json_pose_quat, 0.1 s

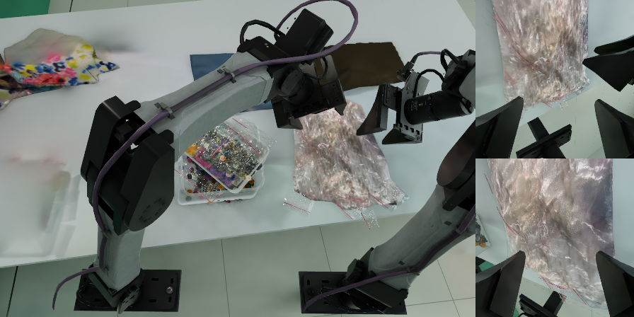R 345 -317 69, 29 48 -83, 0 -87 -50, 84. L 339 -163 155, 29 -53 -80, 4 -83 56, 86. Camera -16 3 701, 42 1 -91, 1 -100 0
{"right": {"position": [0.345, -0.317, 0.069], "rotation": [0.255, -0.956, 0.039, -0.140], "gripper": 0.084}, "left": {"position": [0.339, -0.163, 0.155], "rotation": [0.288, 0.946, 0.062, 0.136], "gripper": 0.086}}

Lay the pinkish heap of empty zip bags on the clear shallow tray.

{"right": {"position": [0.343, -0.315, 0.070], "rotation": [0.266, -0.953, 0.041, -0.137]}, "left": {"position": [0.341, -0.171, 0.117], "rotation": [0.309, 0.940, 0.046, 0.137], "gripper": 0.087}}
